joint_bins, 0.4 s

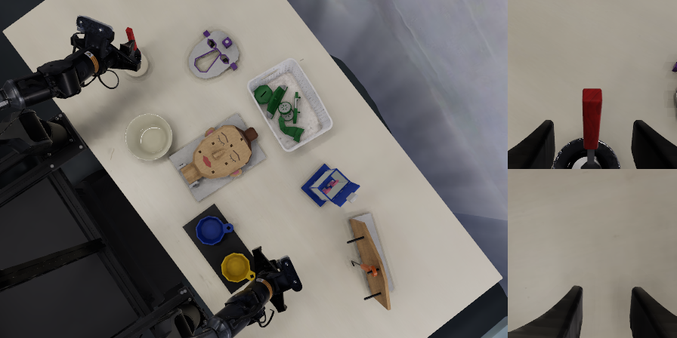R joints -8 85 -30 1 17 3, 277 -338 77, 40 -6 -91, -23 -97 -4, 27. L joints -3 72 -36 47 32 -72, 307 343 177, 60 36 -71, 51 -86 -1, 45. Camera 348 -131 1175, 3 3 -100, 80 -60 0

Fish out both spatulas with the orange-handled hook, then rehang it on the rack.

120 145 132 137 55 117 71 128 128 128 128 128 128 115
